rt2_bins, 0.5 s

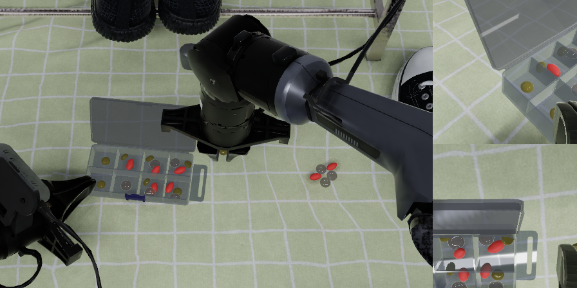R 312 -29 51, 1 1 -100, -11 -99 -1, 10. L 270 144 31, 61 -65 -45, -72 -69 1, 0. Camera 12 -1 714, 42 -3 -91, -1 -100 2

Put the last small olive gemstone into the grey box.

0 115 168 128 133 125 127 255 128 128 128 128 128 128 255
